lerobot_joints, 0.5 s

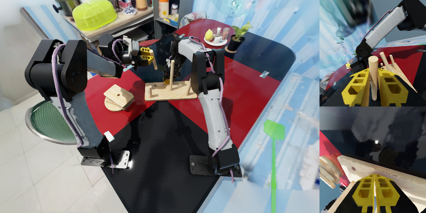R joints 17 150 134 -77 -26 8, 447 -15 26, -17 41 -90, 11 -90 -43, 0. L joints -1 114 62 60 82 16, 417 56 227, 12 -99 2, -91 -12 -41, 14. Camera -53 -23 552, 52 6 -85, 7 -100 -3
{"right_j1.pos": 17.2, "right_j2.pos": 150.0, "right_j3.pos": 134.0, "right_j4.pos": -76.7, "right_j5.pos": -26.4, "right_j6.pos": 7.9, "right_grip.pos": 0, "left_j1.pos": -1.4, "left_j2.pos": 113.5, "left_j3.pos": 61.7, "left_j4.pos": 60.0, "left_j5.pos": 81.6, "left_j6.pos": 15.7, "left_grip.pos": 15}

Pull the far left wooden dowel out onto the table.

{"right_j1.pos": 17.2, "right_j2.pos": 152.8, "right_j3.pos": 133.5, "right_j4.pos": -76.4, "right_j5.pos": -24.1, "right_j6.pos": 7.9, "right_grip.pos": 0, "left_j1.pos": -1.4, "left_j2.pos": 113.8, "left_j3.pos": 61.7, "left_j4.pos": 58.4, "left_j5.pos": 80.6, "left_j6.pos": 15.6, "left_grip.pos": 0}
